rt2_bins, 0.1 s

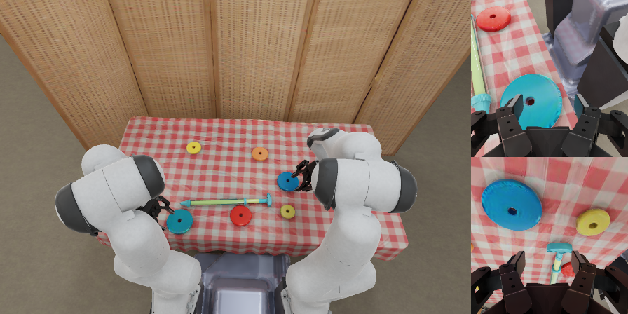R 442 -229 119, -7 56 -82, -99 -15 -2, 59. L 246 321 87, -18 -62 -76, -95 31 -3, 65. Camera -182 23 1198, 57 2 -82, 5 -100 1

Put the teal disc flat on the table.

0 134 128 117 135 128 129 78 127 129 125 127 129 129 60
